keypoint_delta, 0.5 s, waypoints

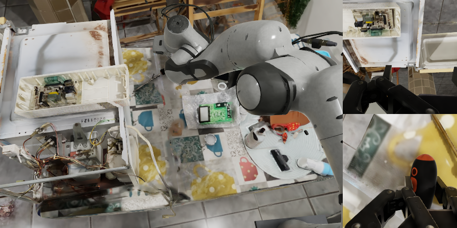R 49 871 693, 2 95 30, 63 22 -75, 37. L -416 322 251, -3 87 49, -100 2 -9, 89. Camera 904, 4 89 45, 100 -4 0

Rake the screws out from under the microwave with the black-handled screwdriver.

R495499504524506477476491531 L500500500495500500504500500
